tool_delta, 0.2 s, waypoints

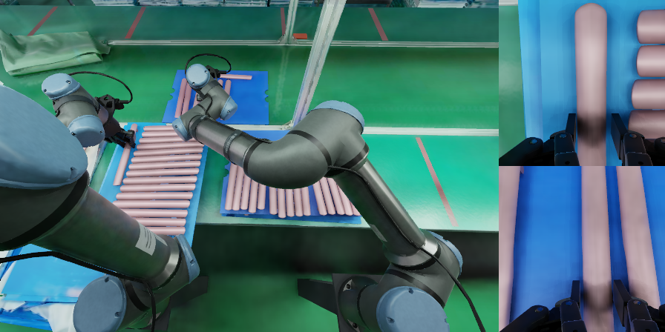R -166 714 711, 2 88 48, 100 0 -4, 32. L -484 665 444, 0 100 9, 100 0 -3, 34. Camera 733, -1 89 46, 100 1 0

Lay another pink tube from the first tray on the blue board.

R500500500500500500501 L500499501500500500496
